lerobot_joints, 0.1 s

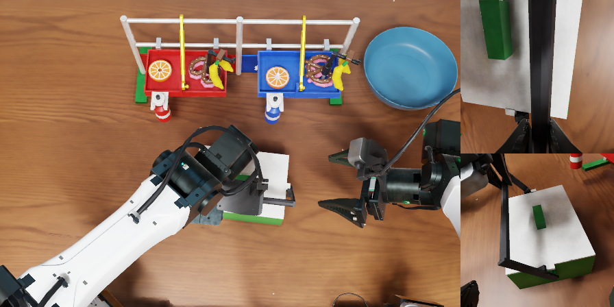R joints -8 79 45 -50 -64 -73, 242 -136 156, 18 88 -44, 94 -28 -19, 88. L joints -43 83 61 -59 -8 54, 226 80 127, 23 -1 -97, -97 10 -23, 12. Camera 28 32 901, 33 1 -94, 1 -100 -1
{"right_j1.pos": -7.6, "right_j2.pos": 79.2, "right_j3.pos": 44.6, "right_j4.pos": -50.0, "right_j5.pos": -64.1, "right_j6.pos": -72.7, "right_grip.pos": 97, "left_j1.pos": -42.6, "left_j2.pos": 83.1, "left_j3.pos": 61.3, "left_j4.pos": -58.7, "left_j5.pos": -7.9, "left_j6.pos": 53.7, "left_grip.pos": 14}

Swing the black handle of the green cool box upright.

{"right_j1.pos": -7.6, "right_j2.pos": 79.2, "right_j3.pos": 44.6, "right_j4.pos": -50.0, "right_j5.pos": -64.1, "right_j6.pos": -72.7, "right_grip.pos": 97, "left_j1.pos": -42.1, "left_j2.pos": 83.6, "left_j3.pos": 64.5, "left_j4.pos": -59.1, "left_j5.pos": -8.3, "left_j6.pos": 54.3, "left_grip.pos": 12}
